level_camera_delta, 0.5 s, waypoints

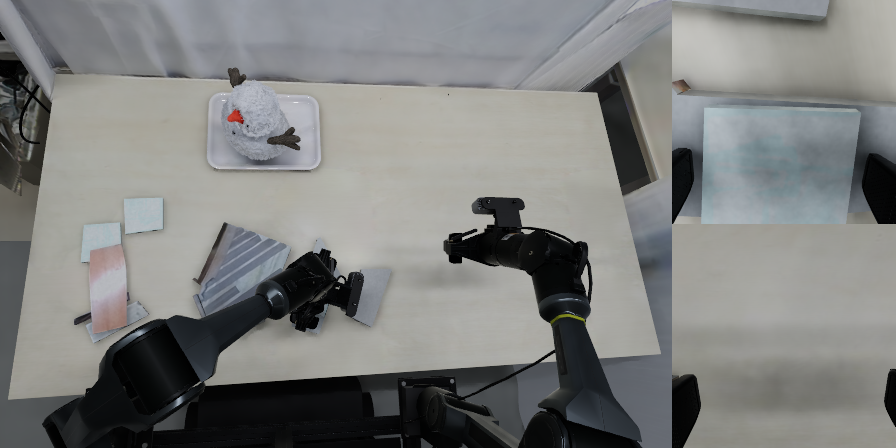R 368 716 158, -1 97 26, 100 0 4, 98. L 64 837 69, 10 99 -4, -30 0 -95, 94. Camera 871, 12 96 26, 99 -13 0

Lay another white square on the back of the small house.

R500500500500500500501 L489467505500499499505
